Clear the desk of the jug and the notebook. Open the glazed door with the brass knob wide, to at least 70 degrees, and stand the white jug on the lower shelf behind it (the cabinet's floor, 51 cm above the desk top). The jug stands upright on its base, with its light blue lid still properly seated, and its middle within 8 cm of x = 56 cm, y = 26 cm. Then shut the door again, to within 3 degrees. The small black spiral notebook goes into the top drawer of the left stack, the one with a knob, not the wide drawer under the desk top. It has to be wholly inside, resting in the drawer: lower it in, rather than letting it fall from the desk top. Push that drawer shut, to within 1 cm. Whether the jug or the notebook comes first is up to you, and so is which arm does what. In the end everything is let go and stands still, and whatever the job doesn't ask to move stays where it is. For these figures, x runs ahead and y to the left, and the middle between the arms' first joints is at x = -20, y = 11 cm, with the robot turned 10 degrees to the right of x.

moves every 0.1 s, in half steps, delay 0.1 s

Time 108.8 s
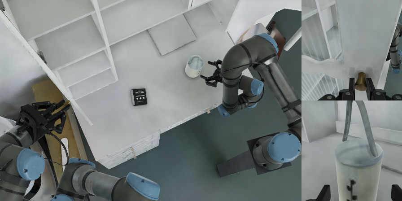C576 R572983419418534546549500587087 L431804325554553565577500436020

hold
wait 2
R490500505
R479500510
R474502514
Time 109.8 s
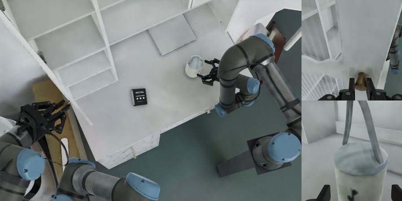C576 R567984421418535546549501587087 L431804325554553565577500436020

R483496513
R484496511
R485498509
R487496509
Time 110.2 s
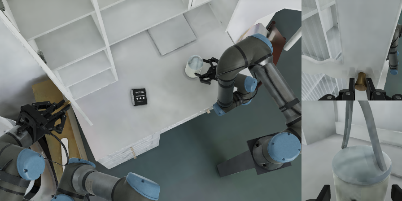C576 R564983423418535546549501587087 L431804325554553565577500436020

R489496510
R490496508
R490498508
R491498506
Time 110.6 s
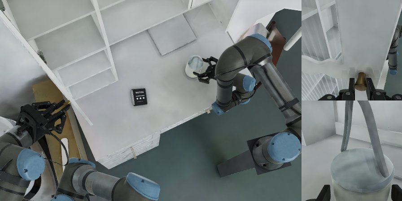C576 R562983424418535546549501587087 L431804325554553565577500436020

R493498507
R493496507
R493496507
R491496506
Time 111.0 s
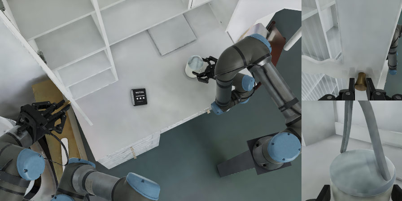C576 R561984424418535546549501587087 L431804325554553565577500436020

R494498506
R494496506
R494496506
R494496506
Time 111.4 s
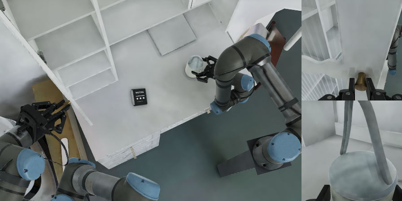C576 R560983425418535546549501587087 L431804325554553565577500436020

R494498506
R494498506
R494496506
R494496506
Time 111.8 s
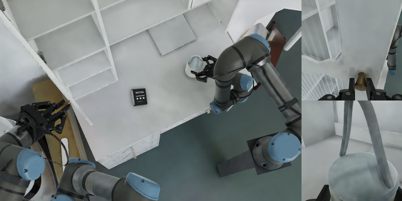C576 R559984425418535546549501587087 L431804325554553565577500436020

R494496506
R495498504
R498498503
hold
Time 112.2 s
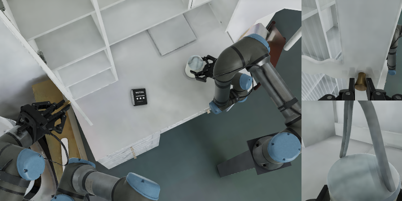C576 R559983426418535546549501587087 L431804325554553565577500436020

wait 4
R500498500500500500480
R500498500500500500480
R500498500500500500482
R500500500500500500483
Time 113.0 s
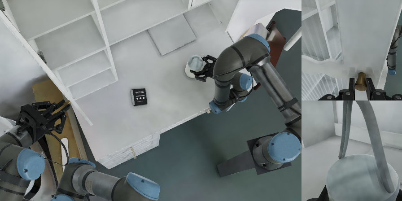C576 R559983426418534546549500587084 L431804325554553565577500436020

R500500500500500500483
R500500500500500500483
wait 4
R504488498
R507478497
R510468495
R509466494
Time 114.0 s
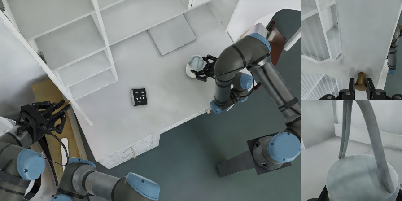C576 R559981426418535546549501587084 L431804325554553565577500436020

R509466494
R508466495
R508466495
R509466494
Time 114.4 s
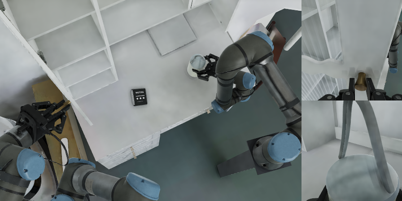C576 R561975425418535546549501587084 L431804325554553565577500436020

R505478496
R503490499
hold
hold
